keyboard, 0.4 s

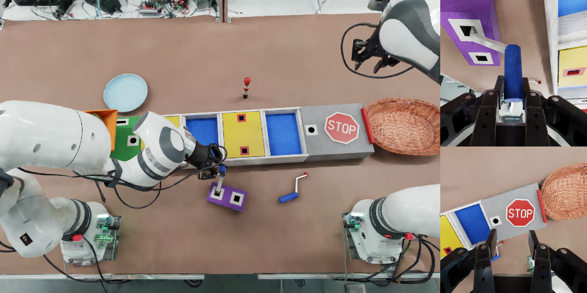R 415 645 477, 8 100 2, 97 -8 -24, 46. L -10 899 240, 63 75 -20, 28 3 96, 22. Camera 1036, -2 94 34, 100 2 0

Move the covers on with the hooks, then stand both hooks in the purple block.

R> a33 s31 i2 e4 l3 L> r16 s1 x22
